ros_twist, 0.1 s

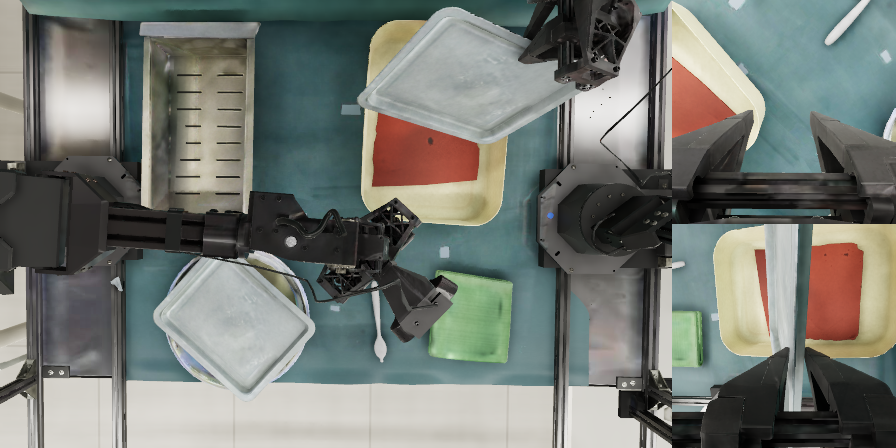R 197 -207 348, -16 42 -90, 98 -7 -20, 11. L -55 -58 207, -13 -26 -96, -74 67 -8, 40. Camera 3 -3 859, -2 1 -100, 2 -100 -1

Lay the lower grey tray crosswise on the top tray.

right_twist: {linear: {x: 0.000, y: 0.000, z: 0.000}, angular: {x: 0.00, y: 0.00, z: 0.00}}
right_gripper: {position: 0.000}
left_twist: {linear: {x: 0.230, y: 0.056, z: 0.166}, angular: {x: -0.55, y: 0.38, z: 1.07}}
left_gripper: {position: 0.040}
